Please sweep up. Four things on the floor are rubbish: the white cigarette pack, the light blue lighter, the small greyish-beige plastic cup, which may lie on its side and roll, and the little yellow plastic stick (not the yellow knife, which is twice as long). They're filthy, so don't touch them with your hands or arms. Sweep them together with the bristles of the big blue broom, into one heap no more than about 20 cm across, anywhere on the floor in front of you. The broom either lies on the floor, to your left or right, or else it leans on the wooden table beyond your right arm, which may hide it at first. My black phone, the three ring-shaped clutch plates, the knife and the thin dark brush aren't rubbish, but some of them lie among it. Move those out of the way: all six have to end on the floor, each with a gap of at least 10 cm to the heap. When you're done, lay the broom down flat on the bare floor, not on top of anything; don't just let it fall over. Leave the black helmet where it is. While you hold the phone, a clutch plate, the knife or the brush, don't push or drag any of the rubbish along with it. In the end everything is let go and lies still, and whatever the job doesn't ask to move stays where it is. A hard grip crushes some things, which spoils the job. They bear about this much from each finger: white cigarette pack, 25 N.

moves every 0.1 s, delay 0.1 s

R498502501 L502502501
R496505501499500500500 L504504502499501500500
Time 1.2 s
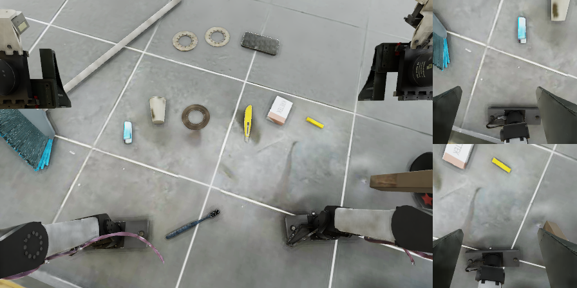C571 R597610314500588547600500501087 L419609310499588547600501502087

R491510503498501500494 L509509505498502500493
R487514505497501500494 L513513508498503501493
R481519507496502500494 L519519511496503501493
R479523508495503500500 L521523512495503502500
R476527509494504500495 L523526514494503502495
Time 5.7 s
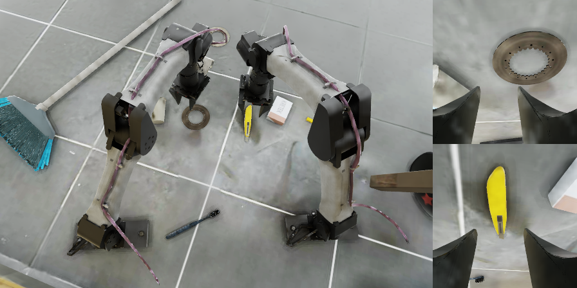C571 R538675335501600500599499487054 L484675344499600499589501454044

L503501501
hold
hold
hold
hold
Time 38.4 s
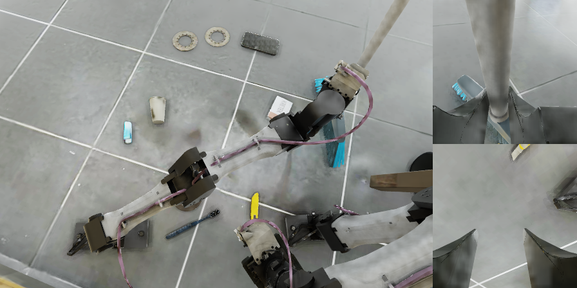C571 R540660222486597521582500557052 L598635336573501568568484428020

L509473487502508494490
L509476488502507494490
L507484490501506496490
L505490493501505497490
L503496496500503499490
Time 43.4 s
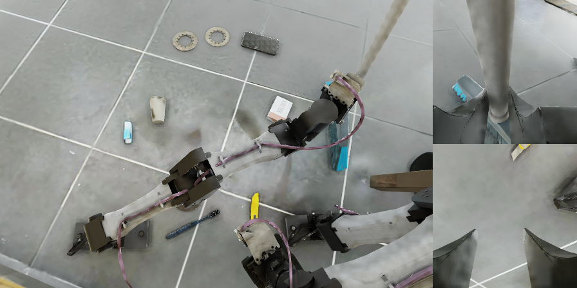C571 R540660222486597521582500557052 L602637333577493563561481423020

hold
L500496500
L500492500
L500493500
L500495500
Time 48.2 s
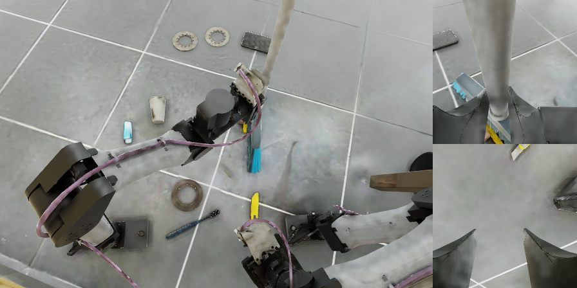C571 R540660222486597521582500557052 L540636331576512564565496424021

L481504497501500503490
L484504497501500503490
L486504497501500503490
L487504497501500503490
L487504497501500503490
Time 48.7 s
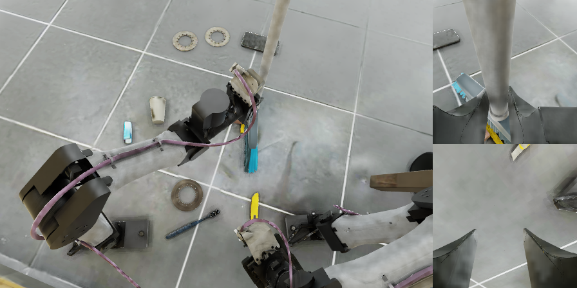C571 R540660222486597521582500557052 L537636331576512564565497424021

L491504498
L495504498
L498504498
L499504498
L500504499
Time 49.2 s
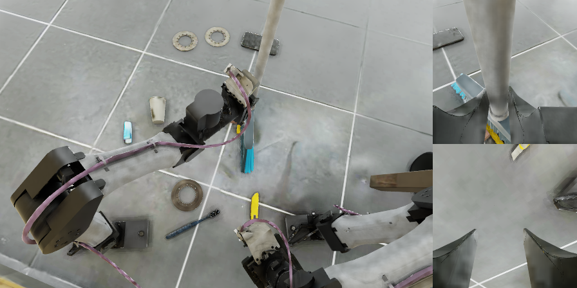C571 R540660222486597521582500557052 L535636330575512564565498424021

L500504499
L500504499
L500504499
L500504499
L500504499
L500504499
L500504499
L500503499
L500503499
L500503499
L500503499
L501503500
L501503500
L501503500
L500503500
L500503500
L495503500
L490503499500499501490
L478503499500498501490
L469502499499497500490
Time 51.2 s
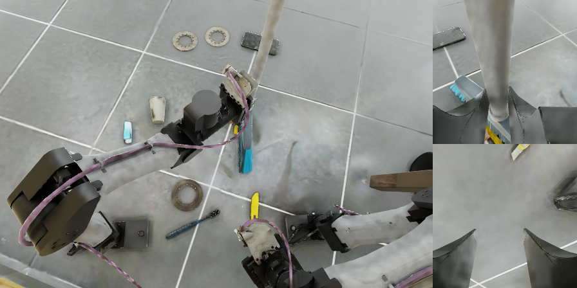C571 R540660222486597521582500557052 L532636330575513565565500424021

L461502500499496499490
L457502501498496499490
L456502502498497499490
L456502502498497499490
L456502502498498499490
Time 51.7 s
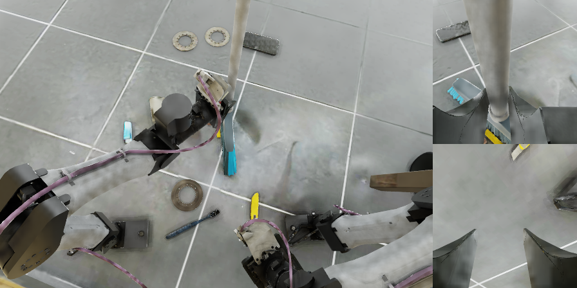C571 R540660222486597521582500557052 L517636328574513566566501425021

L455502502498498498490
L458502503498498498490
L462502503498498498490
L467501502498498499490
L470501502498497499490
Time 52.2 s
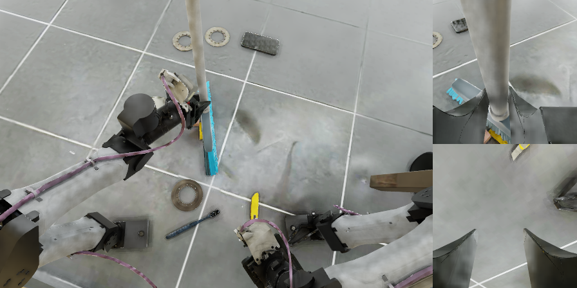C571 R540660222486597521582500557052 L501636328574513566566500425021

L471501503499497499490
L472502503499498498490
L472502503498498499490
L471502503498497499490
L471501503
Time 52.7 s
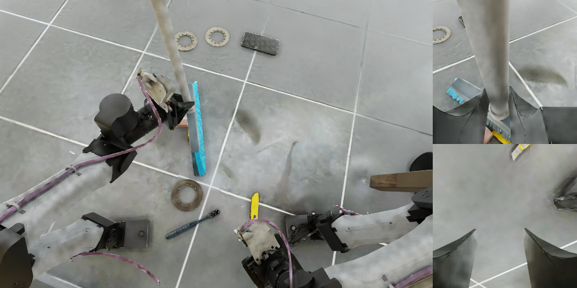C571 R540660222486597521582500557052 L489636327575513565566499425022

L471501503499498499490
L471502503499500499490
L471502503499501499490
L472502503499502499490
L472501502500503500490
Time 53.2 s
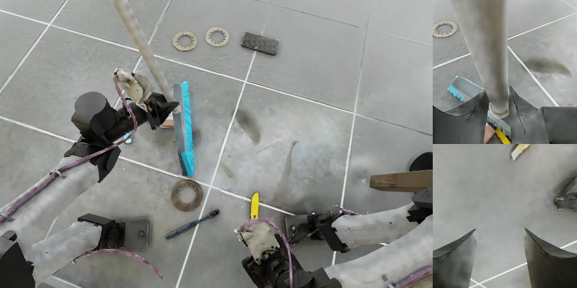C571 R540660222486597521582500557052 L478636327577512563564498423022

L472501502500503500490
L472501502501503500490
L472501502501504501490
L473501502502504501490
L474500503502504501490
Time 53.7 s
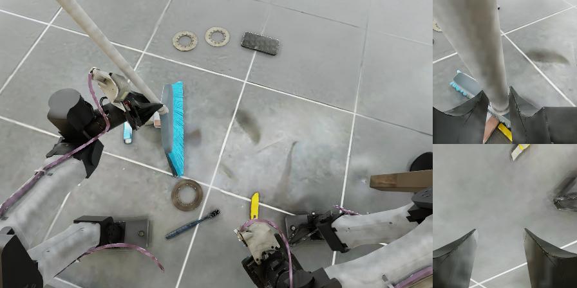C571 R540660222486597521582500557052 L467637326580513559560495420023

L476499504503504502490
L481498506503503502490
L485498507
L494495507
L500493507
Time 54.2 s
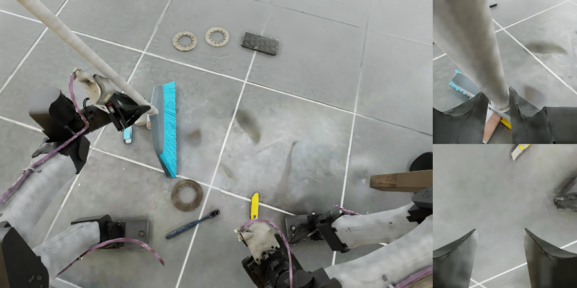C571 R540660222486597521582500557052 L462637325583512555555497417023

L506484507
L510474506
L512461506
L513448506502498498490
L510435509503496497490
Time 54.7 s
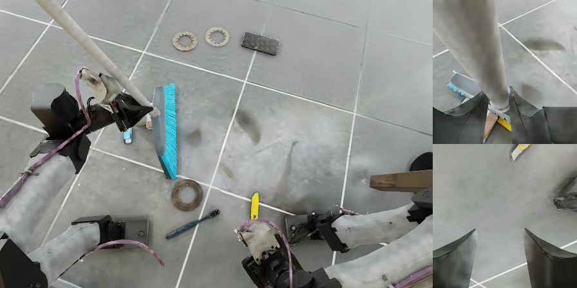C571 R540660222486597521582500557052 L465636323583518552554495416021

L506425512507495498480
L503423511507494498480
L501425509506494498480
L496433509506492500490
L491440509507491502490
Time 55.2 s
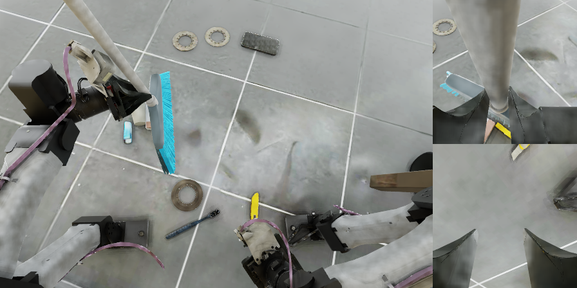C571 R540660222486597521582500557052 L466619325581521555557496418021

L483452510509490504490
L477460512509488505490
L472466513509487506490
L470467514509486507490
L469467515509486508490
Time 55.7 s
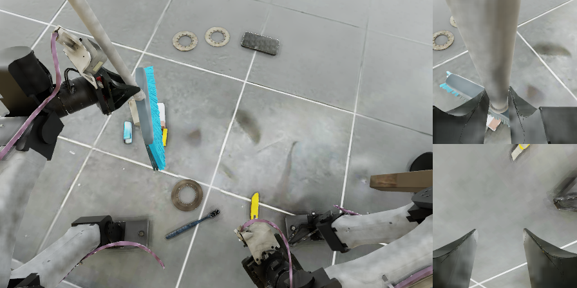C571 R540660222486597521582500557052 L459617326572529562564503424021

L469467516509486508490
L468469517509486508490
L468472517508486508490
L468476517506486509490
L468479518505486510490
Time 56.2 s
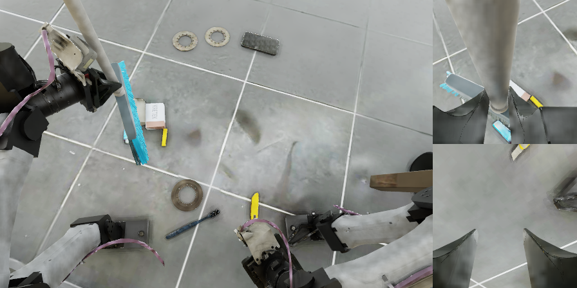C571 R540660222486597521582500557052 L449617329561537571571514431021

L468481519505485510490
L467482519505484510490
L465483519504484510490
L464483520503484510490
L464484521503484510490
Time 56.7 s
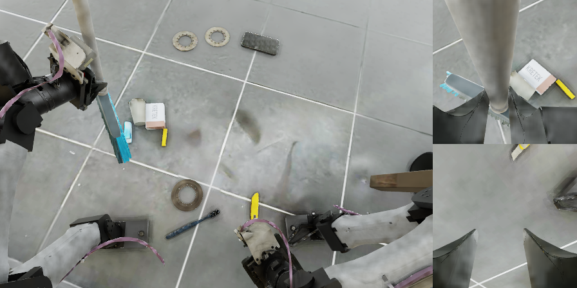C571 R540660222486597521582500557052 L437621332543549576575527440021

L466483521504484509490
L471480519505486507490
L474479517505487505490
L477477517505488503490
L480476516505489502490
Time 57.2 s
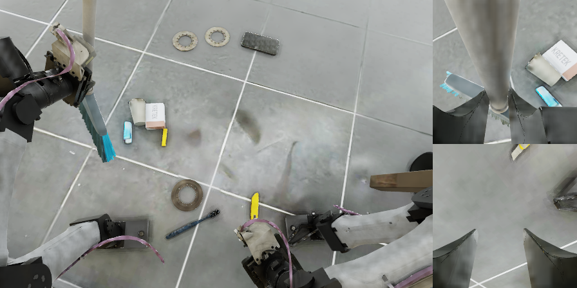C571 R540660222486597521582500557052 L428625335528556578576536446021

L482476515506490501490
L484475514506490500490
L487474514507491499490
L487474514507491499490
L486474515507490499490
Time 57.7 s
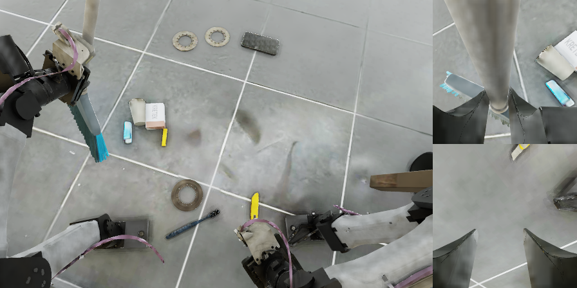C571 R540660222486597521582500557052 L425627336523559578576539448021

L486474515507490499490
L488473515507491498490
L490471514508492498490
L492469513508492497490
L493469513508493497490
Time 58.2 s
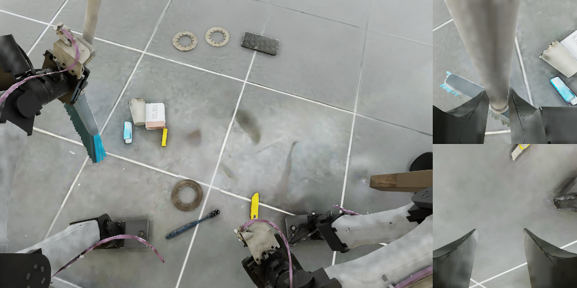C571 R540660222486597521582500557052 L423628337520560577576541449021

L494469513508493496490
L494471512508493496490
L495476510507493496490
L497484506504494496490
L499492502501496496490
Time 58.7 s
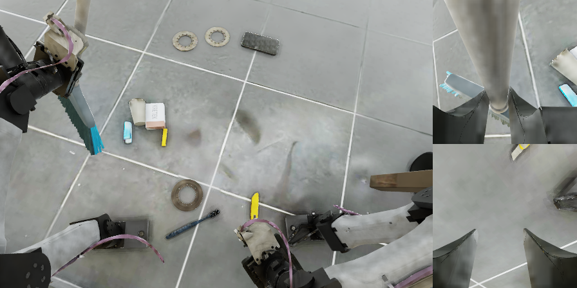C571 R540660222486597521582500557052 L421621340517555582578544455021

L500497501500497497490
hold
hold
hold
hold
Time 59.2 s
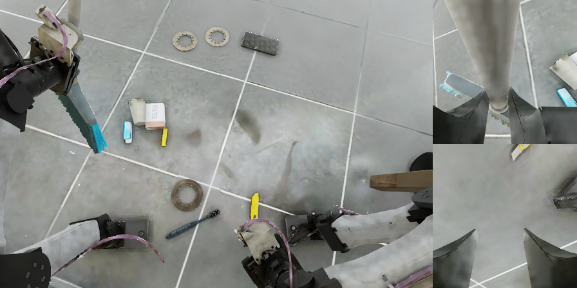C571 R540660222486597521582500557052 L421620340516554582580541457021

hold
L499501502499500500490
L497502504497500500490
L493504508492498500490
L489506511488497501490
L484507515486495502490
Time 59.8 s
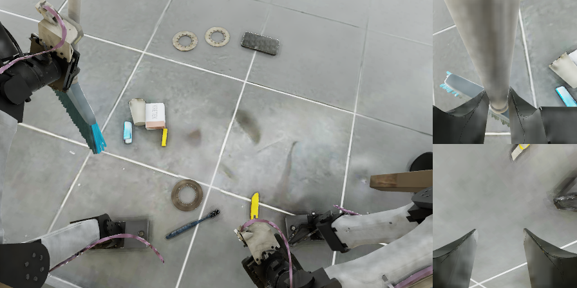C571 R540660222486597521582500557052 L420621342516561578581537455021

L481508517484494503490
L479510516484493505490
L478511514485492507490
L478514509486492511490
L479515506487491513490
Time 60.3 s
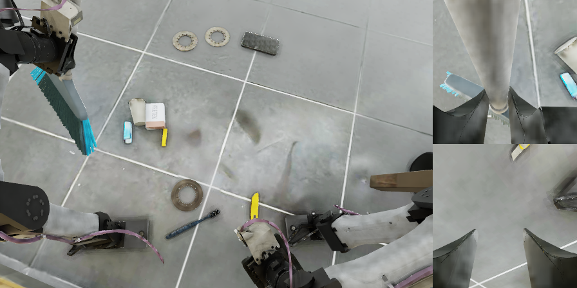C571 R540660222486597521582500557052 L413626349506578562584530455021

L479518502486491515490
L480521501486492516490
L478525499485492517490
L476527497485492517490
L474531494484492517490
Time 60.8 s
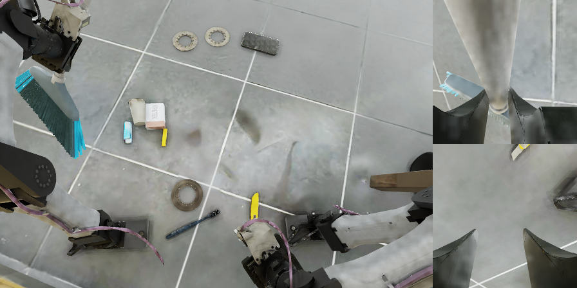C571 R540660222486597521582500557052 L405635351486588546583536457021

L473533493484493516490
L473534491484493516490
L473534490484494515490
L471534488484494515490
L470535487483494515490
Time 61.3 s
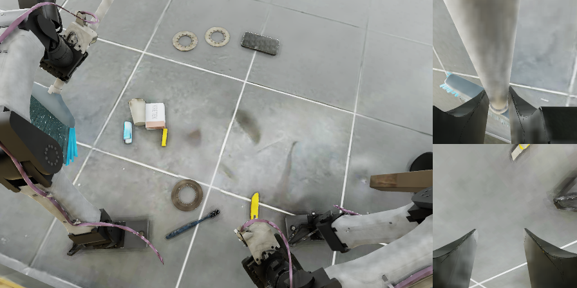C571 R540660222486597521582500557052 L396650350469591528580541456021

L472534487484495514490
L472533486485496513490
L475531486487497512490
L478533485487498511490
L484538483485499510490
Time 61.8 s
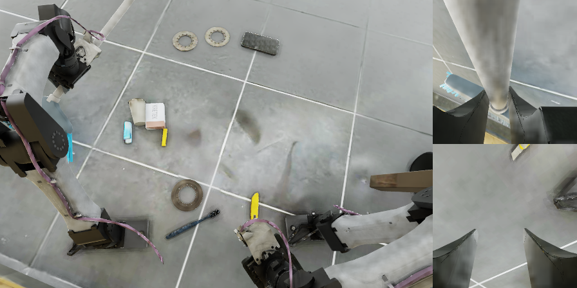C571 R540660222486597521582500557052 L389661350458589516578544455021

L487542481484499509490
L490532482486500507490
L492527483488500507490
L493523485490500506490
L494522485491500506490
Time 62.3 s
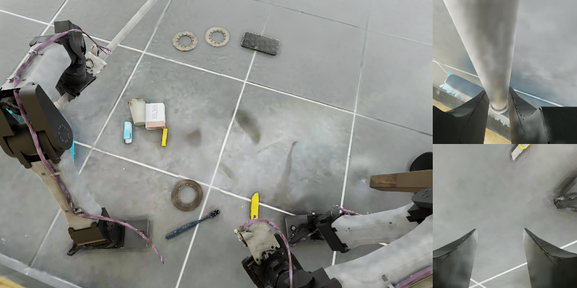C571 R540660222486597521582500557052 L386672349452588507576545453021

L495523483490500505490
L496522483490501505490
L497520484491501505490
L497516484492501504490
L497515484491501504490
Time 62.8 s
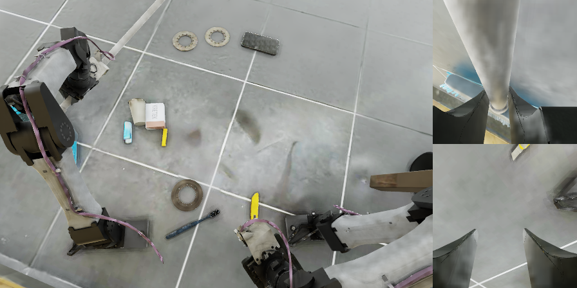C571 R540660222486597521582500557052 L385678348451587506575545452021

L498515485492501504490
L498516485492501504490
L498516484491501504490
L499516484491501503490
L499515484491501503490
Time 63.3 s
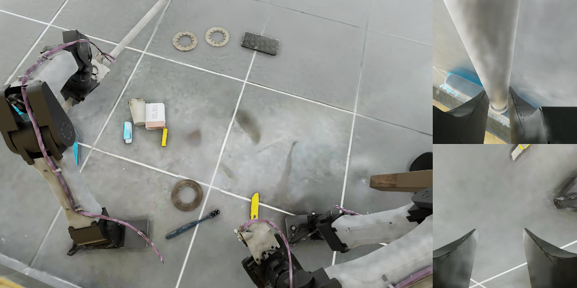C571 R540660222486597521582500557052 L385679348450586505574546452021

L500514485492501502490
L500513485492501502490
L500513485492501502490
L500513485492501502490
L500513485492501502490
L500511487493500501490
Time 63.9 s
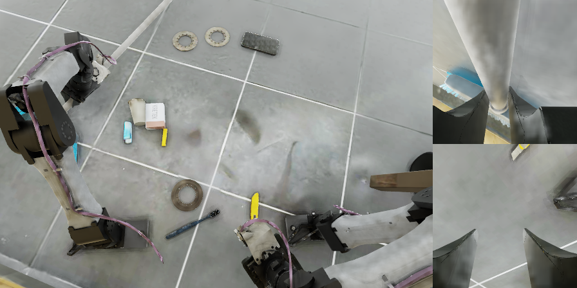C571 R540660222486597521582500557052 L384681347448585503573546450021

L501508491495500501490
L502504495
L502502496
L501501497
L501501498
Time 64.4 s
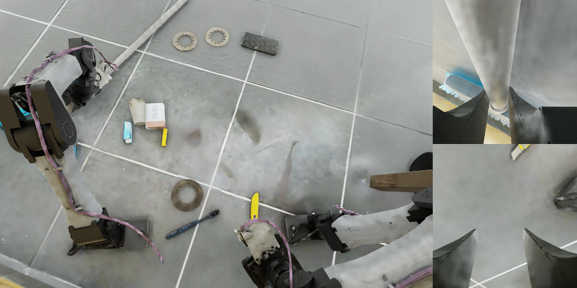C571 R540660222486597521582500557052 L384683345447585499572545448021

hold
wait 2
L501500500501499499514
L501499501501499499505
L501498501501500499509
L500496502
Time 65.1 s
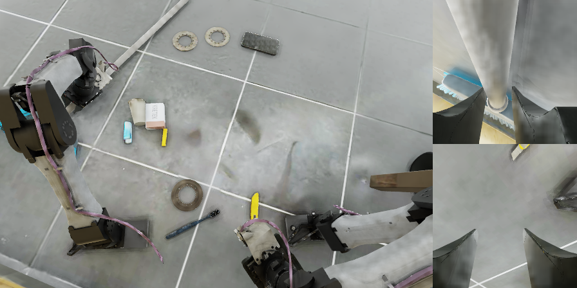C571 R540660222486597521582500557052 L384683344448585499573544449028

L502493502501501500509
L503490502501501500506
L506482502501501500507
L509473504
L512464508503501501500
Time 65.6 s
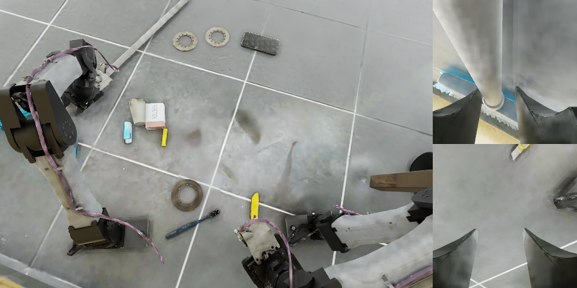C571 R540660222486597521582500557052 L386683341449586494574541447040

L513455512506501501500
L512451514508501501500
L510448514509501502500
L509447513509501502500
L510448512509501502500
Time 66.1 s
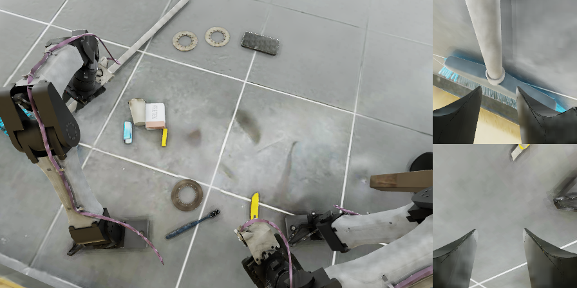C571 R540660222486597521582500557052 L391672342449586493574540446040

L511449511509501502500
L510449511508501502500
L510449510508501502500
L509451510509501502500
L507460509508501502500
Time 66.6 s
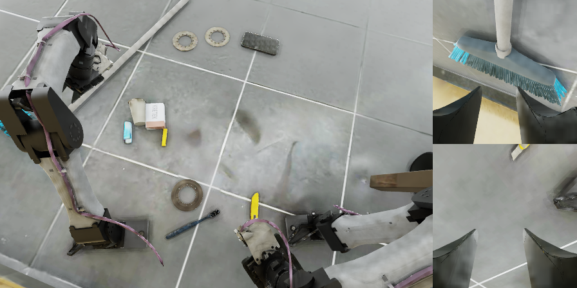C571 R540660222486597521582500557052 L395659343449586494574540447040

L505466508507501501500
L502474507506501501500
L501482506505501501500
L501488505504501501500
L501489505504502501500
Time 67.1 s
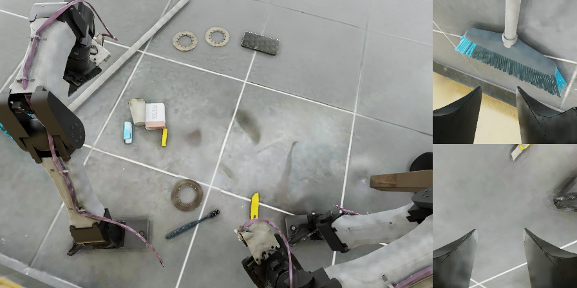C571 R540660222486597521582500557052 L396652344449586496575542449040

L501489505504502501500
L501489503503502501500
L500489503503502501500
L499489503503502501500
L499489503503501501500
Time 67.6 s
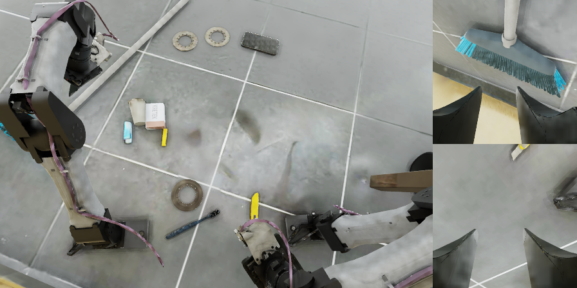C571 R540660222486597521582500557052 L397652344449586497574542448040

L499491502
L499494501
L499498500
hold
hold
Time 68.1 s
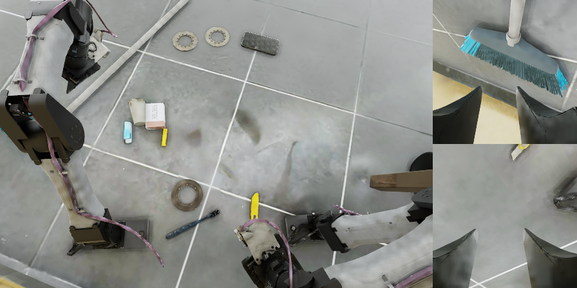C571 R540660222486597521582500557052 L397649344448586499574544449040

hold
hold
hold
hold
hold
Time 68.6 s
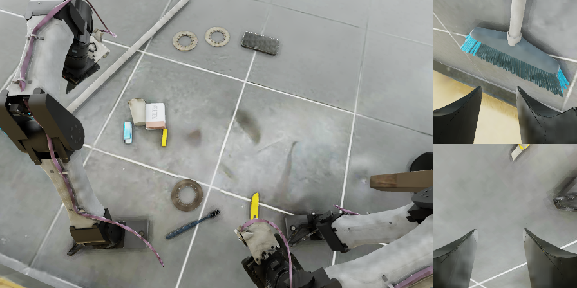C571 R540660222486597521582500557052 L397649344448585499573545449040

hold
hold
hold
hold
hold
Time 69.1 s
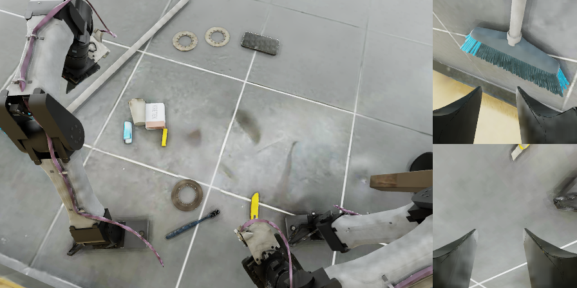C571 R540660222486597521582500557052 L397649344448585499573545449040

done
